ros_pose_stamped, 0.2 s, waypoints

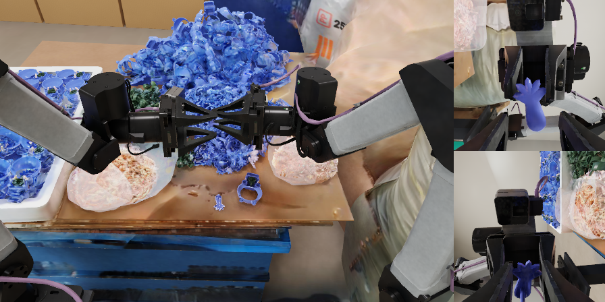R 306 -1 200, 8 99 -8, -3 -8 -100, 23. L 278 14 203, 16 -99 -2, 3 -2 100, 40. Camera -184 -30 588, 72 1 -70, 5 -100 3
right_pose: {position: {x: 0.3057, y: -0.0009, z: 0.2004}, orientation: {x: -0.733, y: 0.041, z: -0.019, w: 0.678}}
right_gripper: {position: 0.0229}
left_pose: {position: {x: 0.2777, y: 0.0140, z: 0.2033}, orientation: {x: 0.711, y: 0.065, z: 0.048, w: 0.699}}
left_gripper: {position: 0.0405}

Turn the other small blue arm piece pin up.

right_pose: {position: {x: 0.3058, y: -0.0012, z: 0.2005}, orientation: {x: -0.733, y: 0.041, z: -0.019, w: 0.678}}
right_gripper: {position: 0.0167}
left_pose: {position: {x: 0.2770, y: 0.0206, z: 0.2026}, orientation: {x: 0.711, y: 0.065, z: 0.048, w: 0.699}}
left_gripper: {position: 0.0415}
